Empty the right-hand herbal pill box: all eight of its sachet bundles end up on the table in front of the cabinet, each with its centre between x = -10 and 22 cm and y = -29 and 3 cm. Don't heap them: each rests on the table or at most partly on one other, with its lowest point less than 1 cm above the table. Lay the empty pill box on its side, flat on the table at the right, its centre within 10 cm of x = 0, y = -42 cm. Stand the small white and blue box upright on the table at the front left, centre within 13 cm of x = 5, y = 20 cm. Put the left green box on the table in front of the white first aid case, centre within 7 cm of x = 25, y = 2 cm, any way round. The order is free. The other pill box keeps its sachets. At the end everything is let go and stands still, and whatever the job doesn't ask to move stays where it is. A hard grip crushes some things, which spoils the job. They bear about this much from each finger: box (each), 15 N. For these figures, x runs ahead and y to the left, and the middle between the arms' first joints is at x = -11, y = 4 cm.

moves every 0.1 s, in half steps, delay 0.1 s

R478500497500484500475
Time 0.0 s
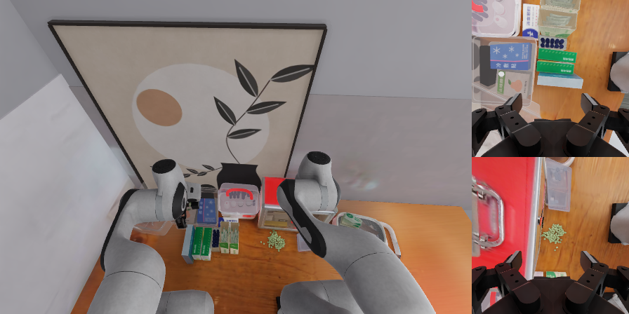C549 R563708355498600499504499400085e571621238 L449708346500600499509499400085e457621229

R458500495500468500475
R423500489502448499479
R408500488502432499488
R397500487502428499500
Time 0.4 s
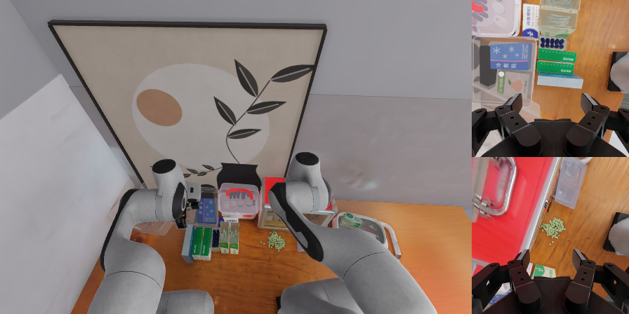C549 R549708353499600499542500409060e575621239 L449708346500600499509499400085e457621229

R402502490500430500500
R401510492500430500500
R396520492500430500500
R394546490500432500500
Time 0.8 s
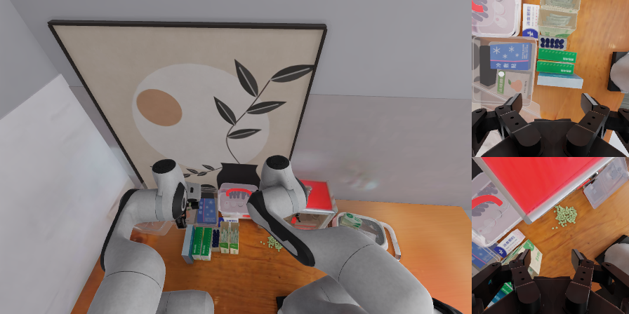C549 R527710350500600500584500445060e578619247 L449708346500600499509499400085e457621229

R394566490500436500500
R401578494500444500500
R408578494501448502500
R436554498501464502500
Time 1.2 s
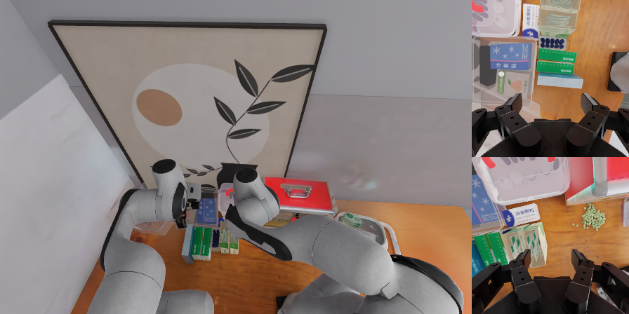C549 R508723348500600500598500483060e575615259 L449708346500600499509499400085e457621229

R458534499500480500500
R484510501500490500500
R494502500
hold
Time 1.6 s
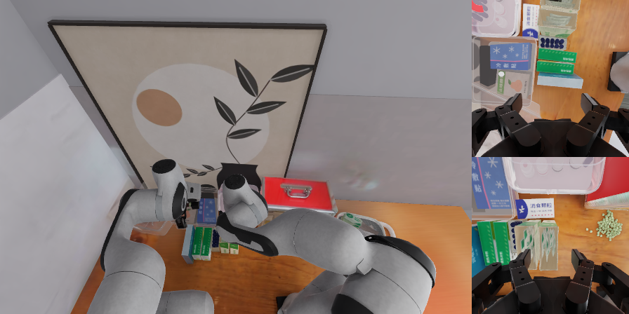C549 R500729347500600500600500497060e570614266 L449708346500600499509499400085e457621229

hold
R501508516492498509460
R500516534485498518460
R498532564472498530460
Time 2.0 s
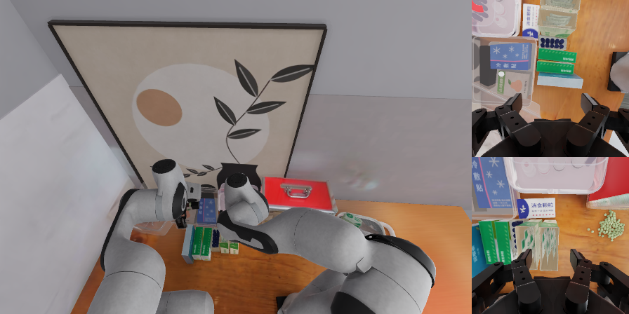C549 R501731350494600495600506497048e568614272 L449708346500600499509499400085e457621229

R494542578464496537464
R494564559471494533473
R493578530483496526482
R489582497494498519491
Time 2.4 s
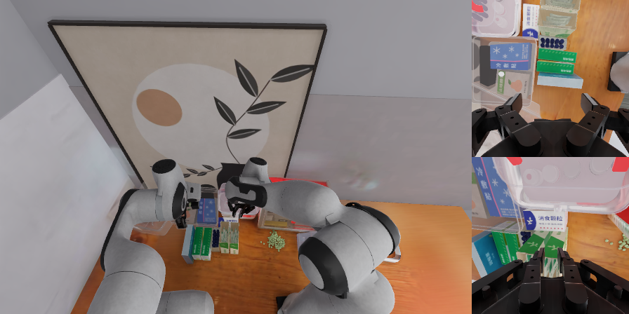C549 R501744362472593475596528496012e560616289 L449708346500600499509499400085e457621229

R495576497497498516500
R498558501498498507500
R498542501
R493524492
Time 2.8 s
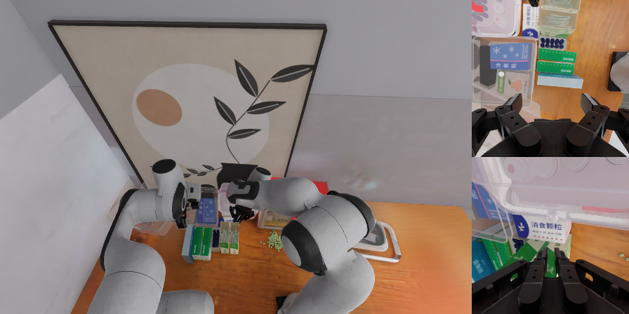C549 R501756361466590473594534497012e554619297 L449708346500600499509499400085e457621229

R496520482
R498512475
R498504473
R496498470
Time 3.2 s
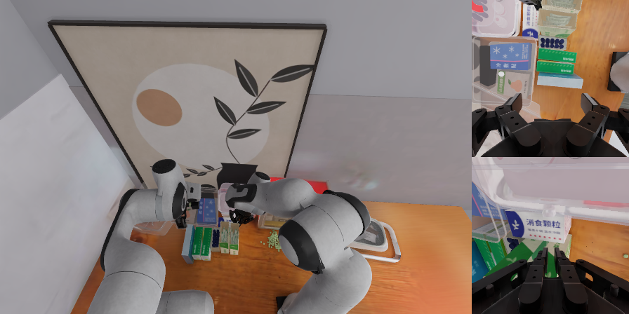C549 R500759358466590473594534497012e553619298 L449708346500600499509499400085e457621229

R497498465501502502500
R498502454
R497500444501500504500
R497500438499498504500
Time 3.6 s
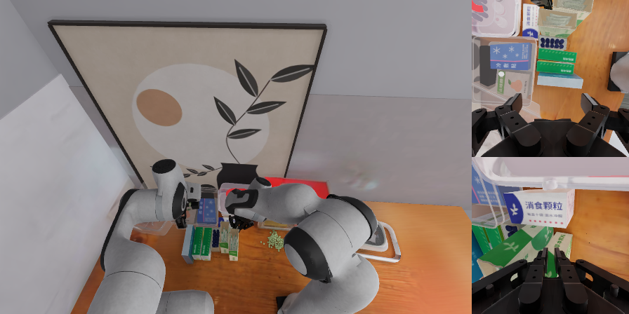C549 R500759350465590473593535496012e555617293 L449708346500600499509499400085e457621229

R497500438500500506500
R495504441497498503500
R495506441492498502500
R498506442487498500500
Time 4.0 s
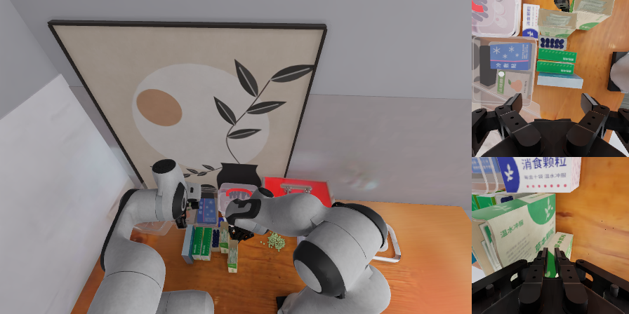C549 R499760336463588471592538496012e558616287 L449708346500600499509499400085e457621229

R502506442487502500500
R505508439486504496500
R505508437485506492500
R504506440484508489500
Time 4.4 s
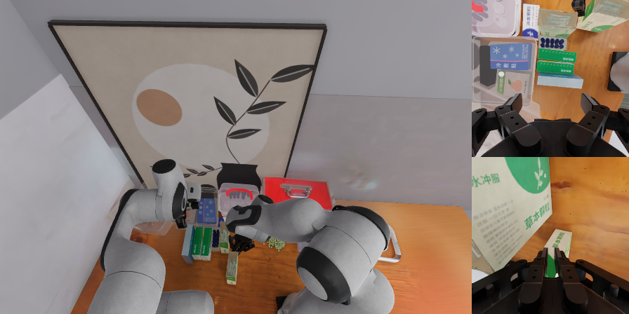C549 R500762322464585461593535490012e559615284 L449708346500600499509499400085e457621229

R502502441486510488500
R500500441486508490500
R498500442487506492500
R498500461489502493500
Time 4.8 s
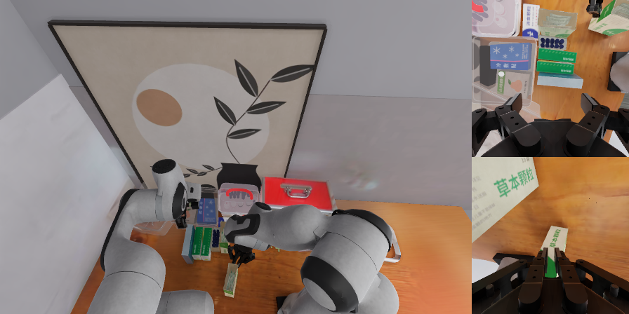C549 R500762310468583454595526480012e559615282 L449708346500600499509499400085e457621229

R498500473492500496500
R499480503485498492500
R503460522475496487500
R502446527456496483540
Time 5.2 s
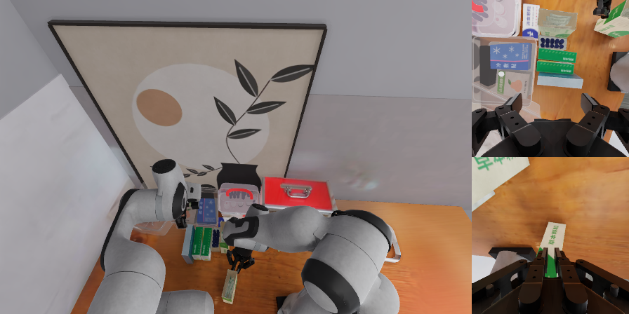C549 R500760308472580447596520479012e558615283 L449708346500600499509499400085e457621229

R501450510446496482540
R499468496455494485540
R496478499469496489532
R501486496485498494524
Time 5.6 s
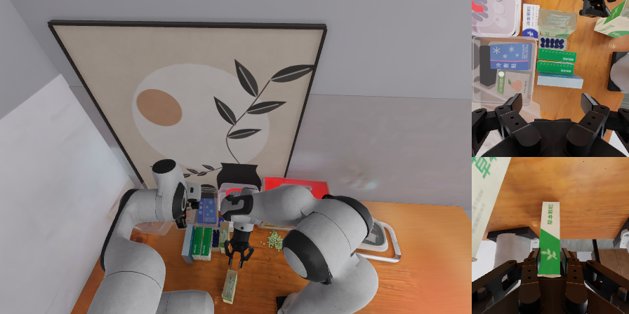C549 R500750309482560422598501478041e553618294 L449708346500600499509499400085e457621229

R503496501496498499516
R503502501500500500507
hold
hold
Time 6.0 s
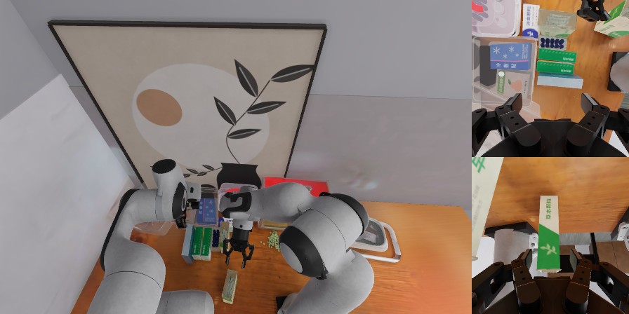C549 R500749309483558421598500479056e552619296 L449708346500600499509499400085e457621229

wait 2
R496496489494500502500
R493494477490500501500
R487490460482500504500
R483488449478500505500
R482486445477500506500
